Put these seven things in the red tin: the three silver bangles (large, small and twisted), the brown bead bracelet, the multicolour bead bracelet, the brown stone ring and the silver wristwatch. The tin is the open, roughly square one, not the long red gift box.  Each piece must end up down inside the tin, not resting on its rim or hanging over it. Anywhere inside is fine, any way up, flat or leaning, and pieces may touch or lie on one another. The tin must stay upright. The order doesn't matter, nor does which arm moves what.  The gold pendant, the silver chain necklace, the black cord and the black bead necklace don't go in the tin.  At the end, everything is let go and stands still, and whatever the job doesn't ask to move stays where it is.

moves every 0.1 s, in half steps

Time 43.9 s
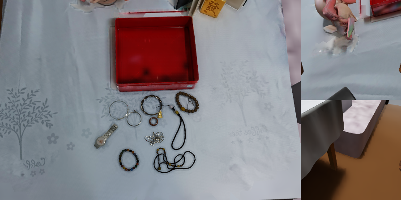C575 R506671163583538542545498411072e393686094 L405623354569562537511541410072e378634376

L500500500500500500476
L500498500500500500476
L500498500500500500484e472492519
L500498500498500499495e472492519
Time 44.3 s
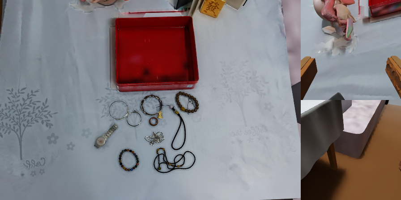C575 R506671163583538541545498411072e393686094 L406623354570562536511541409051e376633378

L495500504
hold
hold
hold
L505500496e500498500
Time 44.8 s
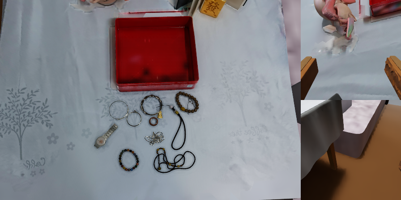C575 R506671163583538541545498411072e393686094 L405623354569562536511541409049e375633378

L521504486491500504500e511500492
L540510471480498508500e525504481
L558516453472496510500e537506472
L573524436467496517500e546508463
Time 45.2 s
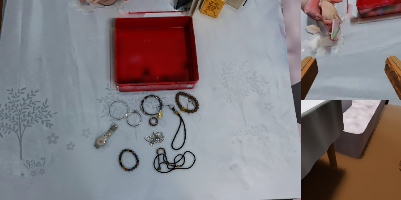C575 R506671163583538541545498411072e393686094 L415625346564571527511526404049e381634374

L584532424462492521500e553510453
L593540411461486523500e559512442
L599550398462482526500e563514434
L599560389465478529500e563514425
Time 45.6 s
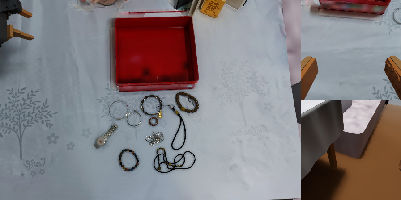C575 R506671163583538541545498411072e393686094 L436634327548587511521501402049e393636361

L597568381468474531500e561514417
L591576376474470529500e557514410
L582584376481468528500e550512407
L572588377486466527500e545512404
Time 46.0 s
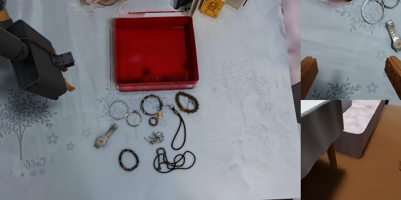C575 R506671163583538541545498411072e393686094 L455651301527596503545490411049e405638342

L562590383493464523500e538510405
L552588394498466517500e530508407
L541580406501468512500e522506413
L532572420503472511500e518504421
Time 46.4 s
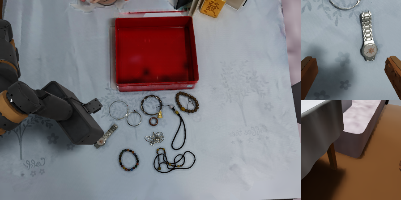C575 R506671163583538541545498411072e393686094 L465669280514599507567496426049e411640323

L525562434505476507500e513500430
L519548449504480505500e509502444
L514534464504484502500e505500460
L508520480502490501500e503500477
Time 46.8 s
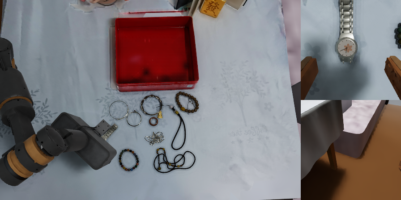C575 R506671163583538541545498411072e393686094 L469678270509599512577500436049e413640312

L504508493e500500491
hold
hold
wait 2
L499522506501502498500e494508515
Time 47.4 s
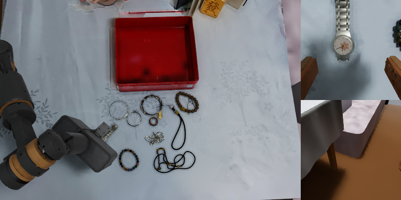C575 R506671163583538541545498411072e393686094 L469679269510599512577500436049e413640312

L494564515501508498500e487522538
L491576522501508503500e484524544
L492542516e491512522
L497510505
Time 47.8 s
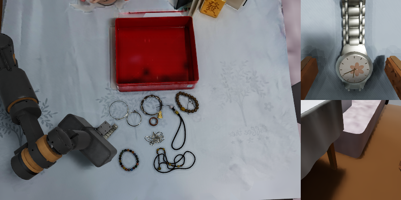C575 R506671163583538541545498411072e393686094 L468690273509599512575501434049e411644317

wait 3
L500502500
L500504500
L500504500
L502504501
L502504501
L500506500
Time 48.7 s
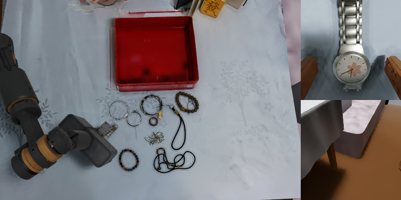C575 R506671163583538541545498411072e393686094 L468691272510599511575501433049e411644318

L500506500499500497500
L500506500
L500506500
L500504500
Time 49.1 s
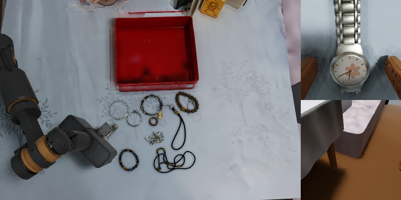C575 R506671163583538541545498411072e393686094 L468692272511599511574499433049e410645318

L500504500
L502506501
L501506503
L499506502
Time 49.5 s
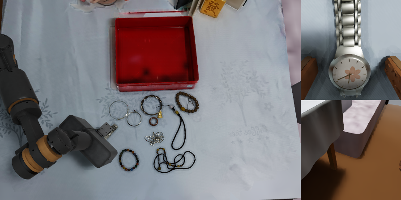C575 R506671163583538541545498411072e393686094 L468693272511599511574499433049e410645318

L500506500
L500504500
L500500500
hold
L498500499
L498498499
hold
L500500500500500500480
L500502500500500500480
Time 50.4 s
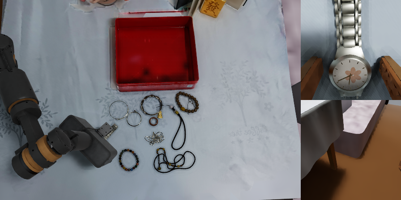C575 R506671163583538541545498411072e393686094 L468693272511599511574499433037e410645318

L500502500500500500483
L499500502500500500492
L500500500500500500471
L500500500500500500472
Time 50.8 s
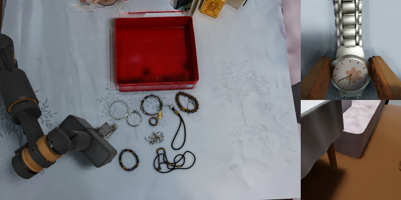C575 R506671163583538541545498411072e393686094 L468693272511599511574499433028e410645318

L501478503500500500473
L502458505
L513442531500512500490
L523434557500524500490
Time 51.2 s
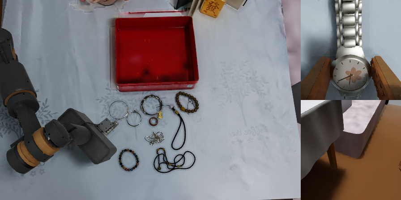C575 R506671163583538541545498411072e393686094 L470684276511599510569500428028e411640321

L528438573501526498490
L530444578501526498490
L531446581500526500490
L531446581500526500490
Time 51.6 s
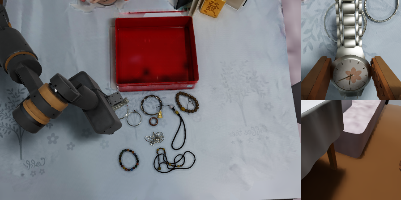C575 R506671163583538541545498411072e393686094 L475673292512599508553500415028e412632332

L531446581501526498490
L531446581499526497490
L531448581498526499490
L529446580500526500490
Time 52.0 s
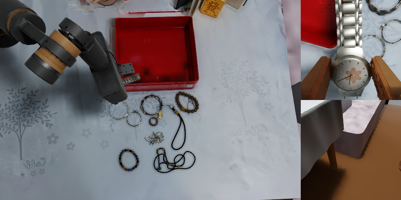C575 R506671163583538541545498411072e393686094 L482662309514599505533500406028e410623340

L530446578500526500490
L530446578500526500490
L517468547501514498490
L504488513
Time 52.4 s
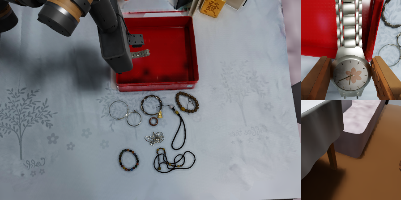C575 R506671163583538541545498411072e393686094 L486653322515599503520500402028e410615344

hold
hold
hold
L512540515e496514503
L533632555499500502490e488548510
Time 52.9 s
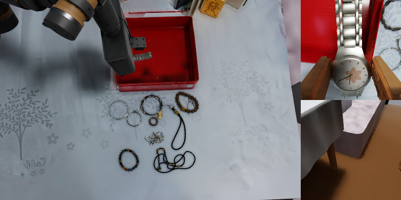C575 R506671163583538541545498411072e393686094 L489661323516599502519499402028e409618345

L534700592e479574514
L514670586e479564514
L498578539e490528506
L496516507
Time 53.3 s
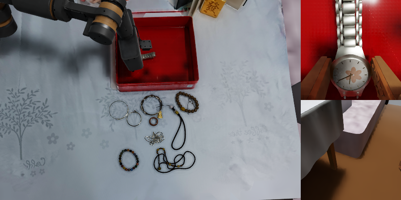C575 R506671163583538541545498411072e393686094 L492687337514599503520500402028e406628347

hold
hold
hold
L502512501503500499490
L502524501
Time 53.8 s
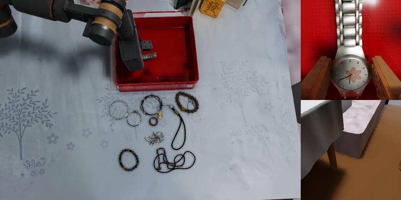C575 R506671163583538541545498411072e393686094 L493688337515599503520500402028e406628347

L500526500
L499514502502498501514
L500502500502498501513
L500498500500500500510
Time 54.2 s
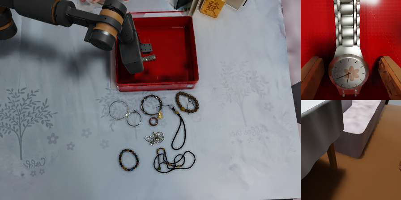C575 R506671163583538541545498411072e393686094 L492691337515599504520501402040e406629346

L500496500
L500474500
L501454498
L495432475499508502500
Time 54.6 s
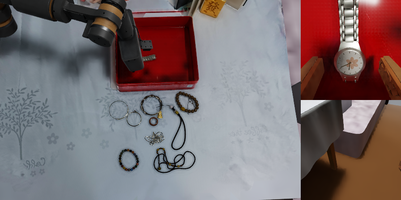C575 R506671163583538541545498411072e393686094 L492685336514599504520501402040e407626346

L487418455500516504500
L485424434499520506483
L481436418499520506483
L479444413499518506490
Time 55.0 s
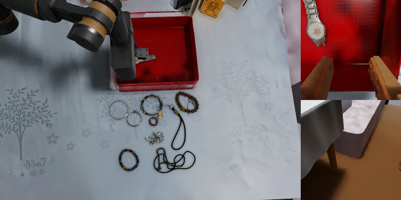C575 R506671163583538541545498411072e393686094 L488670322509600502506501400025e410619343

L478446412501518507500
L488466449501510503500
L500490487
hold
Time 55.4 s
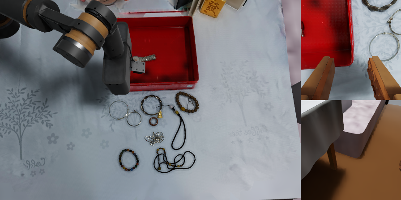C575 R506671163583538541545498411072e393686094 L486664312508600501499501400024e412616339

hold
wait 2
L490538454500504500500e502520487
L462606364498510504500e507556465
L446622342497512505500e507564456
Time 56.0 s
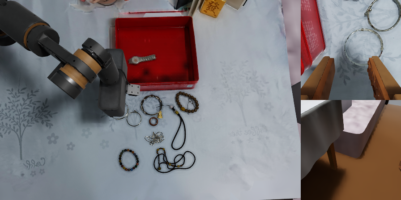C575 R506671163583538541545498411072e393686094 L481677295506600500496500400024e412621336

L466564417500506504500e502534474
L490514484
hold
hold
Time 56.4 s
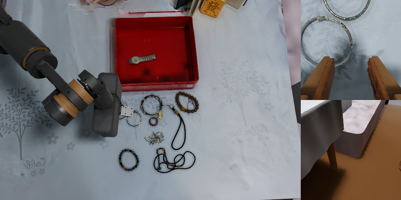C575 R506671163583538541545498411072e393686094 L478682289505600500494500400024e413625333

hold
L502512501
L503524499
L503528499
L500530500497502501500
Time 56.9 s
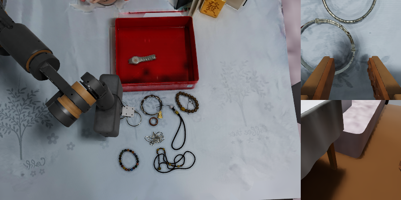C575 R506671163583538541545498411072e393686094 L479686289505600500495500400024e413627333

L500530500
L500528500
L502522501
L500516500
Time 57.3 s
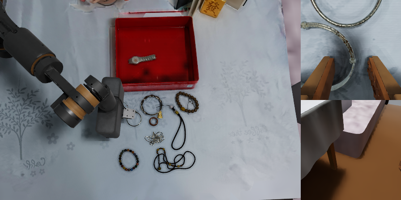C575 R506671163583538541545498411072e393686094 L479691289505600499494499400024e412630332

L500512500
L500508500
L500506500
L500504500500500500485
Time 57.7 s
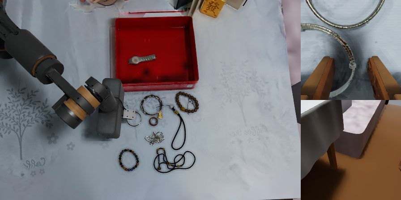C575 R506671163583538541545498411072e393686094 L479693289505600499494499400020e412631332

L500502500500500500485
L500500500500500500491
hold
hold
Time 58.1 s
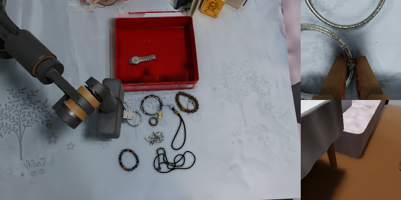C575 R506671163583538541545498411072e393686094 L479693289505600499494499400006e412631332

L500502500
L500502500500500500494
L500500500500500500494
L500476500
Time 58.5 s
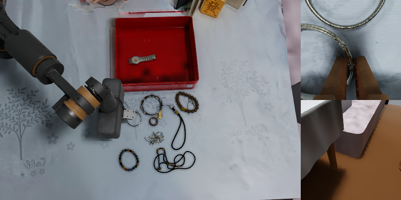C575 R506671163583538541545498411072e393686094 L479693289505600499494499400005e412630332

L500452500
L505420507
L506396514
L518402543501500494496
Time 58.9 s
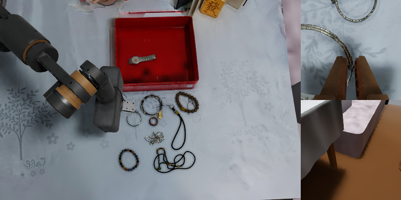C575 R506671163583538541545498411072e393686094 L480676292505600499494499400005e413622334

L530420569500500491496
L534432587500498491496
L533438589500500491496
L534438592500500491496
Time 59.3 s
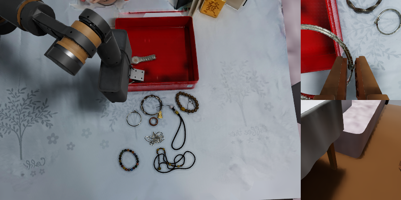C575 R506671163583538541545498411072e393686094 L487662309512599499493500400005e412614341

L534438592500498491496
L518464552499498493496
L504490513
hold
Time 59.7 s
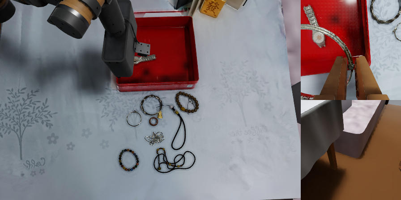C575 R506671163583538541545498411072e393686094 L490655319515599499495500400005e410610344

hold
hold
L510556516e496526503
L519664546e487578512
L509690552e483590511
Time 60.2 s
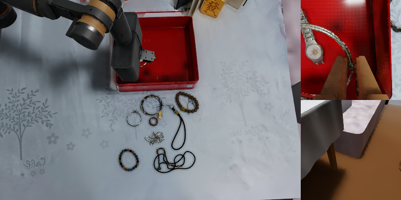C575 R506671163583538541545498411072e393686094 L493676324516599499494500400005e409617345

L494602529e490548506
L497524505
hold
hold
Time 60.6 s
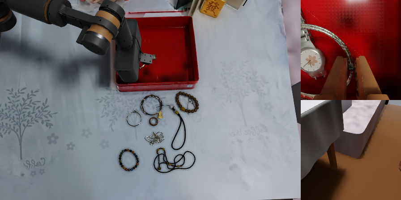C575 R506671163583538541545498411072e393686094 L492684327515599499495500400005e407623346

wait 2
L500512500
L500524500502500501496
L498526499
L498514499502500501519
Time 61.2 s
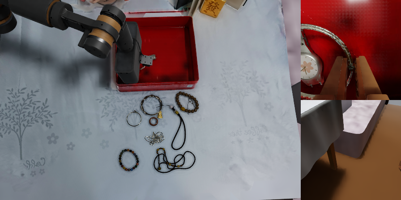C575 R506671163583538541545498411072e393686094 L492687327515599500495500400008e407625346

L500502500500498500519
L500498500500500500513
L500496500
L500478500
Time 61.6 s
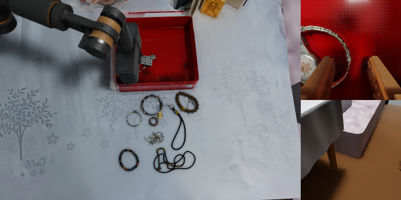C575 R506671163583538541545498411072e393686094 L492687327515599500495501400024e407624346

L500460500
L500432491
L501414480
L502420456499502502500
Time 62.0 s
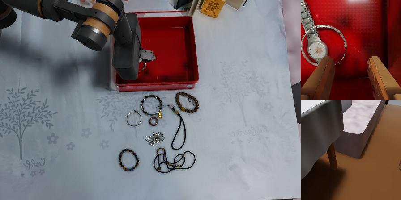C575 R506671163583538541545498411072e393686094 L492673324514599500494501400024e409617345

L500432435500504504500
L500462457
L502488487
hold
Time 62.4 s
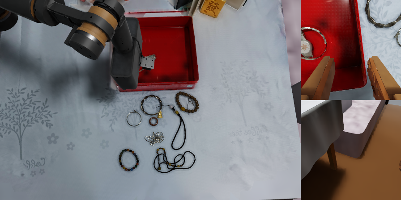C575 R506671163583538541545498411072e393686094 L493666316513599499492500400024e412613339

hold
hold
L502534436e513514466
L494596310500502504500e532542402
L481608279499508506500e533546382
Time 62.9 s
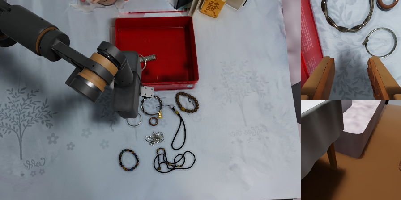C575 R506671163583538541545498411072e393686094 L492678293511599499492500400024e415616331

L482556381500506504500e514524438
L494512477
hold
hold
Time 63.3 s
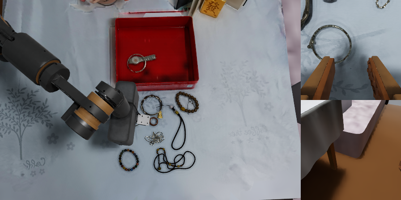C575 R506671163583538541545498411072e393686094 L490682283510599499490500400024e417619323

hold
L500512500
L501524498
L503528499
L502528501
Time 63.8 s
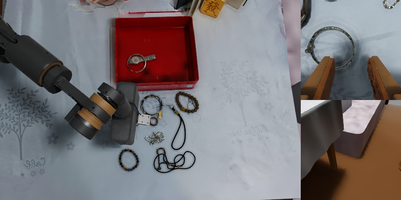C575 R506671163583538541545498411072e393686094 L491686284510600499491500400024e416621323

L500528500
L500530500
L500524500498500499500
L500516500
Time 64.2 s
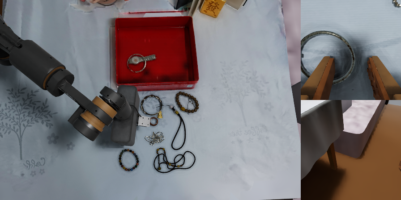C575 R506671163583538541545498411072e393686094 L491691284510599499491500400024e416624322

L500510500
L502508501
L502506501
L500504500500502500484
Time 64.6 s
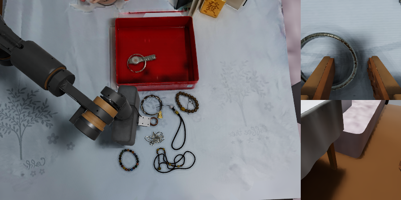C575 R506671163583538541545498411072e393686094 L491693284510599499491500400020e416625323

L498502499500502500485
L500500500500500500491
hold
L500502500
